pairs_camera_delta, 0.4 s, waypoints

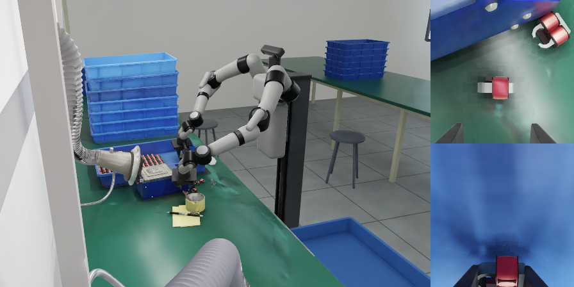R -189 64 2136, -12 77 62, -93 14 -35, 22. L -131 187 1692, -1 65 76, 100 -2 3, 34. Camera 818, 0 -94 -34

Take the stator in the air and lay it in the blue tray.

R: position x=-5 y=-1 z=+0 rotation rx=-0.4 ry=-0.6 rz=+0.7 grip=-11 | L: position x=+0 y=+0 z=+1 rotation rx=+0.2 ry=+0.1 rz=+0.7 grip=+2
